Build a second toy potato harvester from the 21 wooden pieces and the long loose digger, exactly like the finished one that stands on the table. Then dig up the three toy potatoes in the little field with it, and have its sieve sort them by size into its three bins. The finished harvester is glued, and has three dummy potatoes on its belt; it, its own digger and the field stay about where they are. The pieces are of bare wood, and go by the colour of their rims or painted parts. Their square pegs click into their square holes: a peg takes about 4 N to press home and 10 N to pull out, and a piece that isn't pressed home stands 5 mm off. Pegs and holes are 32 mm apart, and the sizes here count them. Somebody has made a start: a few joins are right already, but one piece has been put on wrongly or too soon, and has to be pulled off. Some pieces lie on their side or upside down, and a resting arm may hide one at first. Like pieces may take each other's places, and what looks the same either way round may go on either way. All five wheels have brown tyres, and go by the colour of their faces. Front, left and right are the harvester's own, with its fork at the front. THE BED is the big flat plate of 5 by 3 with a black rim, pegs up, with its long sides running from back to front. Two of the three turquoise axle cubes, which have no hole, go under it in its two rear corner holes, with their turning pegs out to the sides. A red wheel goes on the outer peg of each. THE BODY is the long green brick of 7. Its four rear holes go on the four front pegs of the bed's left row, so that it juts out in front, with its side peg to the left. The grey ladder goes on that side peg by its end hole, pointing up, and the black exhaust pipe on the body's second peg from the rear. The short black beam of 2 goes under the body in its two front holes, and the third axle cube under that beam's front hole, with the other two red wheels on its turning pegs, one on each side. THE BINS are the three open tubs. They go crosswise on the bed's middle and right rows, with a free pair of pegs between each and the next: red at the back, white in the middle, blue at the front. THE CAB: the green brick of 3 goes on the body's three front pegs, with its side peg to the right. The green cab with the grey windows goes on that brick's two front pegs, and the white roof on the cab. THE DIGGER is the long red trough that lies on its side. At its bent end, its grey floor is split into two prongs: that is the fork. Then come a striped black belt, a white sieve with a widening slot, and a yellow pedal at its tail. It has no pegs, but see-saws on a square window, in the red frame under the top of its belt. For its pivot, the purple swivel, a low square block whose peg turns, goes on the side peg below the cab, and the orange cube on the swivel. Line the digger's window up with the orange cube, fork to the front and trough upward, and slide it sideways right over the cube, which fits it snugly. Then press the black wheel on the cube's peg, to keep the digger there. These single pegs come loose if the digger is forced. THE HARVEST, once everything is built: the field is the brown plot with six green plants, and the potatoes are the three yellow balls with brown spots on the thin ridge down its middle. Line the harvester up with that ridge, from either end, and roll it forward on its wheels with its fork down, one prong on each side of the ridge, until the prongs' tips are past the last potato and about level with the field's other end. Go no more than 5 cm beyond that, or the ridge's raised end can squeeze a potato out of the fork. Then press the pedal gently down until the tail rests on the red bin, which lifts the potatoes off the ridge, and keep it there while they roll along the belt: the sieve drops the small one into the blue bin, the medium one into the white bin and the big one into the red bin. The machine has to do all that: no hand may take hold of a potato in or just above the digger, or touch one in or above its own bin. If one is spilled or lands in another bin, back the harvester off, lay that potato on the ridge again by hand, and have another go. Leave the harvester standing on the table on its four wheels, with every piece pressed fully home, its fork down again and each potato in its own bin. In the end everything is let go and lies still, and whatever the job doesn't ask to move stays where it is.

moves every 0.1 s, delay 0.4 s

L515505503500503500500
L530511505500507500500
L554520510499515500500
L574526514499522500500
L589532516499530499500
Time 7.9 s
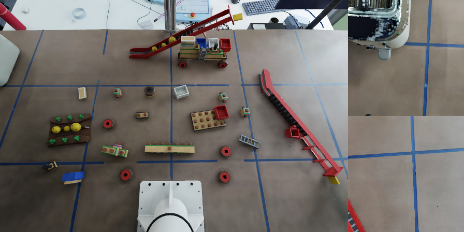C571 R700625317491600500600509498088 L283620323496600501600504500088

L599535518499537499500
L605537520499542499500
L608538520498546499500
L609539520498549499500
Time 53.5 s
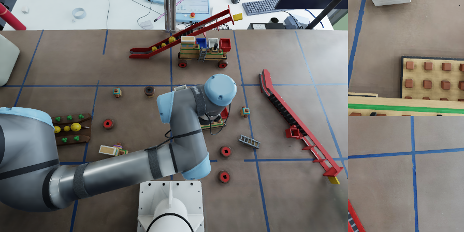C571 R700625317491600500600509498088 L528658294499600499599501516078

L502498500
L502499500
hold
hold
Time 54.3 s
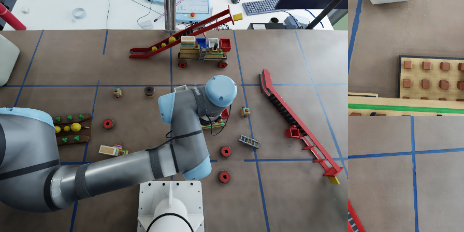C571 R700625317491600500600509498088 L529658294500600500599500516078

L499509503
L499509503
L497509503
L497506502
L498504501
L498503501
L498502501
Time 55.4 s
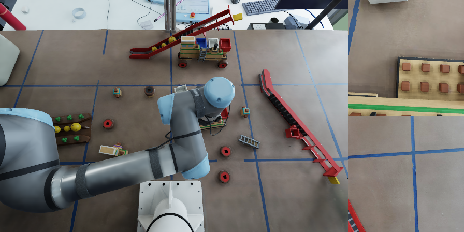C571 R700625317491600500600509498088 L529660295501600500599499516078

hold
hold
hold
hold
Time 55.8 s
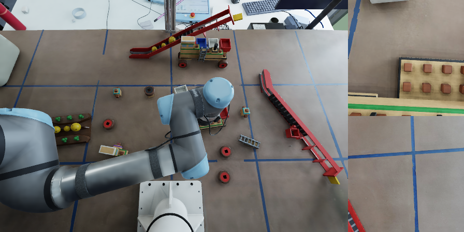C571 R700625317491600500600509498088 L529661295500600500599499517078

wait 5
L501500501
L501501501
hold
L501502501
L500503501
L500503501
L500503500
L500502500
L499503500
L499503500
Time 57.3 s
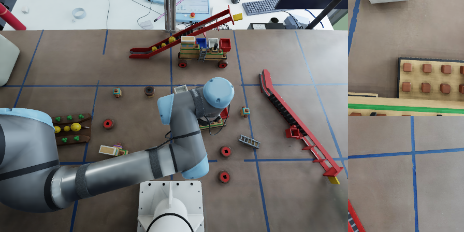C571 R700625317491600500600509498088 L529661295501600500599499516078

L500503500
L500503500
L500503500
L500502500
hold
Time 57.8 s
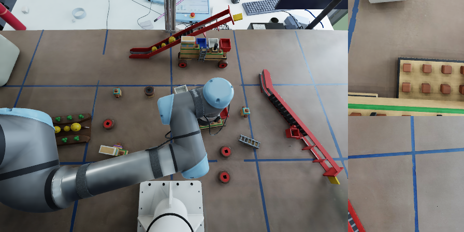C571 R700625317491600500600509498088 L529662295501600501599499516078

L499502499
L499502499
L499502499
L499502499
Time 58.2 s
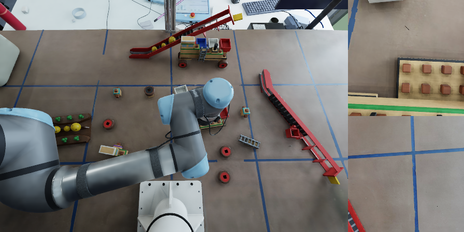C571 R700625317491600500600509498088 L530662295501600501599499516078

L498502499
L498493499
L498485499
L499482498
L499481498
L499489498
L500497498
hold
L500502499
L500502499
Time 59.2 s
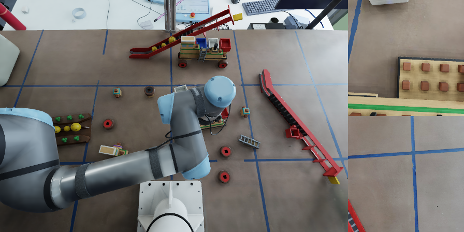C571 R700625317491600500600509498088 L529658295500600501599499517078

L499502499
L499502499
L499502498
L499501499
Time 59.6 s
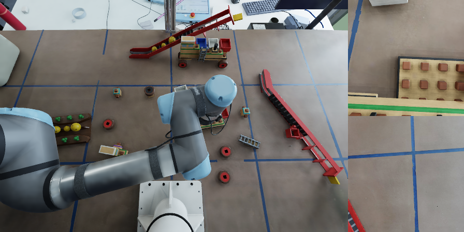C571 R700625317491600500600509498088 L530658295501600501599499516078

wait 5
L500504502
L499508503
L500508503
L499507503
L499505503
L500503502
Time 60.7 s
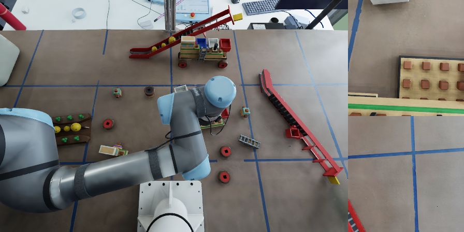C571 R700625317491600500600509498088 L529659294501600500599499516078

L500502502
hold
hold
hold
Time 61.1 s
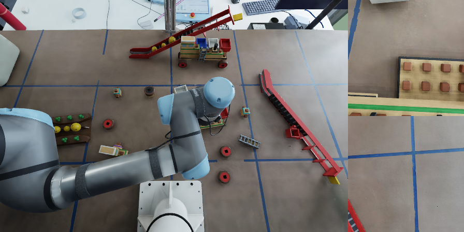C571 R700625317491600500600509498088 L529660295501600500599499516078

hold
hold
hold
hold
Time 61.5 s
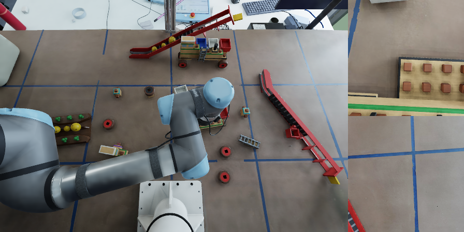C571 R700625317491600500600509498088 L529661295500600500599499516078

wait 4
L499500499
hold
L499501499
hold
L499502499
L499503499
L499503499
L500503499
L500503499
L500503500
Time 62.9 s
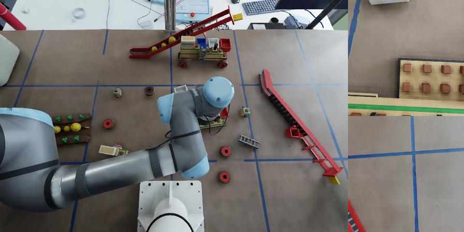C571 R700625317491600500600509498088 L529661295501600501599499517078

L500504500
L500504500
L500504500
L500503500
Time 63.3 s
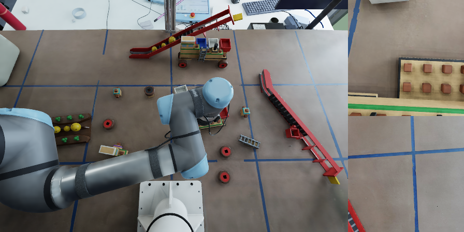C571 R700625317491600500600509498088 L529661295501600501599499516078

L500502500
hold
hold
hold
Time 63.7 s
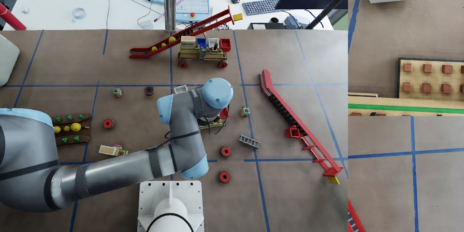C571 R700625317491600500600509498088 L529662295501600501599499516078

L500502500
L501502500
hold
L501502500
L500502500
hold
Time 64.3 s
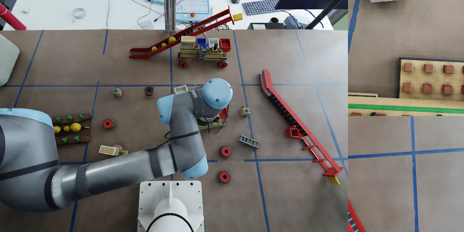C571 R700625317491600500600509498088 L529663295500600500599500517078

L499502499
L499503499
L499503499
L498504499
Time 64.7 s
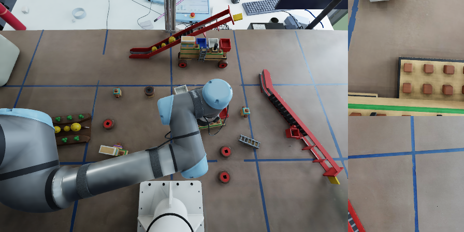C571 R700625317491600500600509498088 L529663295500600500599499516078

L498504500
L498504500
L498503500
L497503500
L497503500
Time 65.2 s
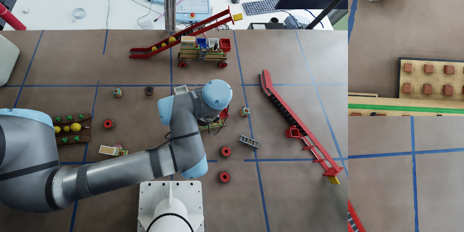C571 R700625317491600500600509498088 L529663295501600501599499516078

L497503500
L497503499
L497503499
L497502499
L497502499
L497503499
L496503499
L496503499
L497503499
L497503499
L497503499
L497503499
L497503499
L497503499
L497503499
L496504499
L496504499
L496504499
L496504499
L496504499
L496504499
L496503499
L496503499
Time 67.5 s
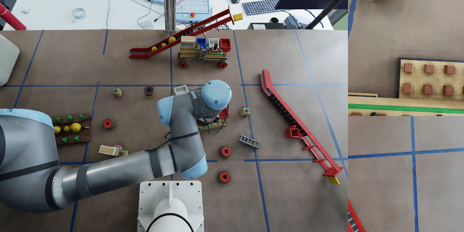C571 R700625317491600500600509498088 L529664295501600501599499516078

L496503499
L496503499
L496504499
L496504499
L496504499
L496504499
L496504499
L496504499
L496504499
L496504499
L496504499
L496504499
L496505499
L496505499
L496505499
L496505499
L496504499
L496504499
L496504499
L496504499
L496504499
L496504499
L496504499
L496505499
L496505499
L496505499
L496505499
L496504499
L495504499
L495504499
L495504499
L495504499
L495504499
L495505499
L495505499
L495505499
L495505499
L495505499
L495505499
L495505499
L495505499
L495505499
L496504499
L498503499
L496489500
L495474501
L484454509
L474435518
L455433531500501500490
L439436540
L426448548500502500490
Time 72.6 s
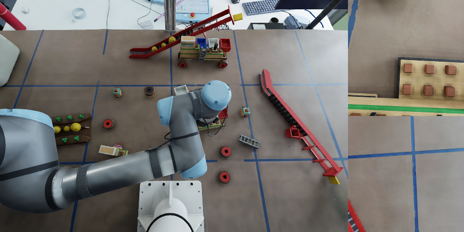C571 R700625317491600500600509498088 L528662295500600500599500516078

L418458554
L412469557500502500490
L409477559500502500490
L407485560500503500490
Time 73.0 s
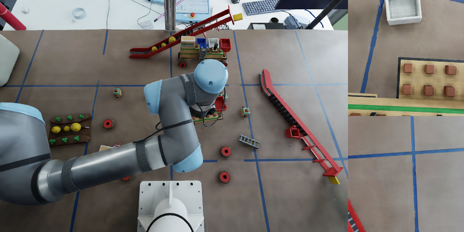C571 R700625317491600500600509498088 L518647302500600500599500516078

L407490561
L406495561
L407499561500502499490
L410504558
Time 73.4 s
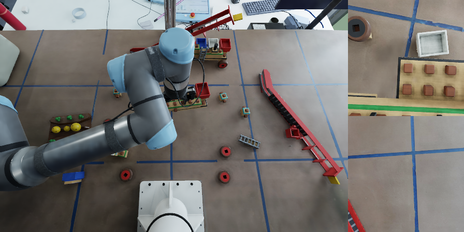C571 R700625317491600500600509498088 L497640316500600500599500514078

L414508556500502499490
L425515549
L434521542
L451524531
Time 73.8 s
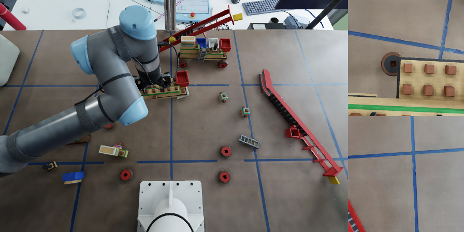C571 R700625317491600500600509498088 L477640328500600500599500512078

L464525522
L477522514
L485520509501501500490
L491514506
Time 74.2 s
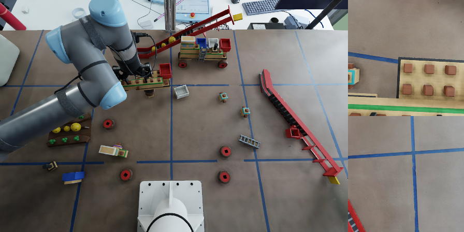C571 R700625317491600500600509498088 L458644341500600500599500511078

L494509504
L496505502
L497503501
L498501500
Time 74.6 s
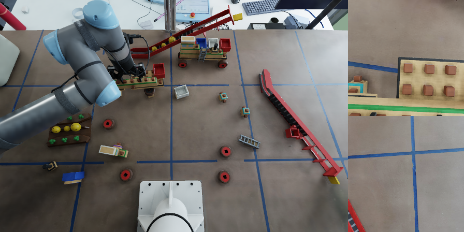C571 R700625317491600500600509498088 L453649344501600500599499510078

hold
hold
hold
hold
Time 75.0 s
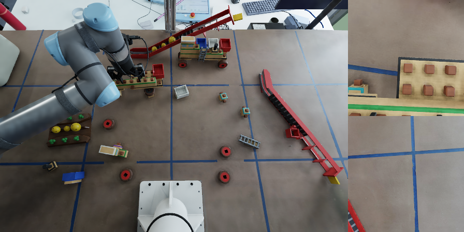C571 R700625317491600500600509498088 L452650345501600501599499510078

hold
hold
L501504499
L501510499
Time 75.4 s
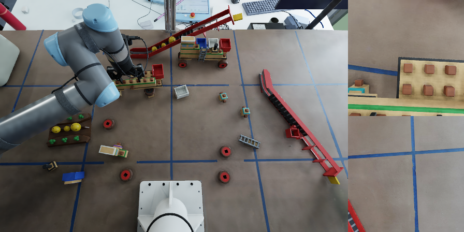C571 R700625317491600500600509498088 L452651345501600501600499510078

L501510499
L500509499
L499507499
L499506499
L499505498
L499505498
L499505498
L499504498
